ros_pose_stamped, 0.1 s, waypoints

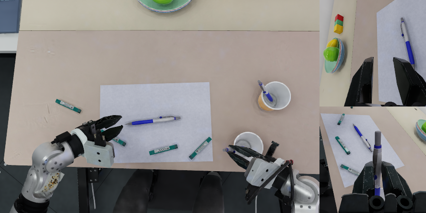R 199 -148 135, 47 80 -38, 88 -38 29, 9. L 254 110 128, 50 -70 -50, -71 -1 -70, 24. Camera 164 -25 864, 18 5 -98, 3 -100 -5
right_pose: {position: {x: 0.1994, y: -0.1477, z: 0.1351}, orientation: {x: -0.647, y: -0.521, z: -0.521, w: 0.196}}
right_gripper: {position: 0.0088}
left_pose: {position: {x: 0.2541, y: 0.1100, z: 0.1279}, orientation: {x: 0.506, y: -0.704, z: 0.499, w: 0.003}}
left_gripper: {position: 0.0244}

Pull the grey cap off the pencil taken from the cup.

right_pose: {position: {x: 0.1995, y: -0.1327, z: 0.1818}, orientation: {x: -0.645, y: -0.520, z: -0.523, w: 0.199}}
right_gripper: {position: 0.0000}
left_pose: {position: {x: 0.2531, y: 0.1099, z: 0.1324}, orientation: {x: 0.457, y: -0.736, z: 0.494, w: -0.070}}
left_gripper: {position: 0.0241}
